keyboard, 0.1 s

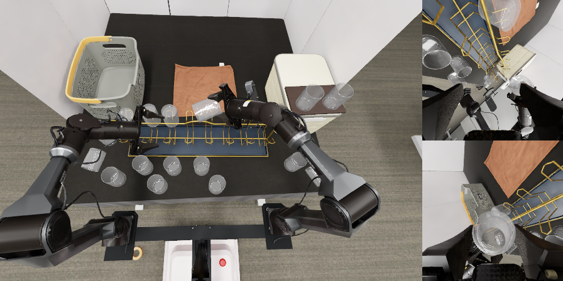R 41 545 370, -65 59 49, 39 80 -45, 67. L -160 590 290, 76 59 28, 24 -65 72, 97. Camera 850, 4 92 40, 100 -4 0

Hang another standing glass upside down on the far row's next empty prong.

R> a3 f1 w3 i1 q1 l1 x11 L> a7 f5 s4 j2
